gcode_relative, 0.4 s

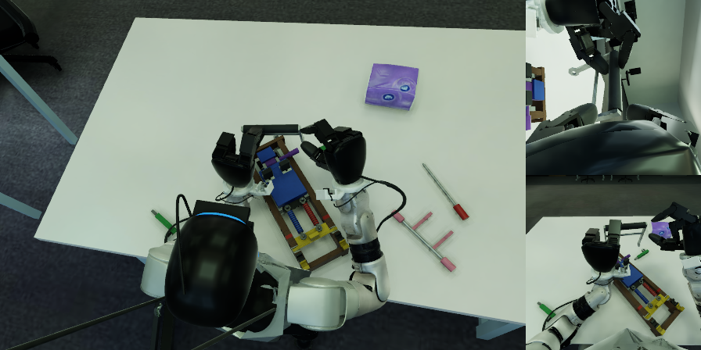R 312 -73 238, 39 91 -14, 24 5 97, 29, tips -29 67 129, -29 104 123, -56 44 53. L 320 27 233, 90 -39 18, -26 -17 95, 17, tips 22 71 121, 27 99 123, 53 40 49. Camera -98 -164 902, 42 21 -88, 20 -97 -14

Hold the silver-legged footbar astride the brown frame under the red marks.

T1 G91 G1 X1.3 Y2.3 Z5.2 A-0.1 B0.4 C0.0 S36.2
T2 G91 G1 X-2.0 Y-4.8 Z6.1 A0.0 B0.0 C0.0 S0.0
